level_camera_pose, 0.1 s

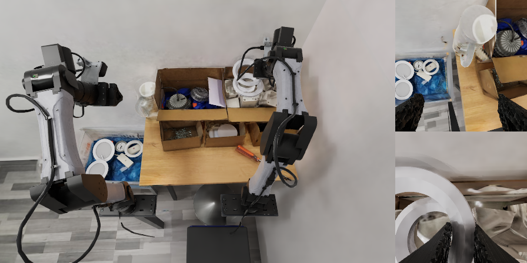R 246 625 605, -3 82 57, 100 5 -2, 24. L -290 557 431, 21 84 50, 98 -17 -12, 79. Camera 848, 0 88 48, 100 0 0
R561656401497582557600505498024 L427639358521584550598483488079

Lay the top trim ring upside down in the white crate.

R549650390475584547595530496019 L438636362552567553585464461073
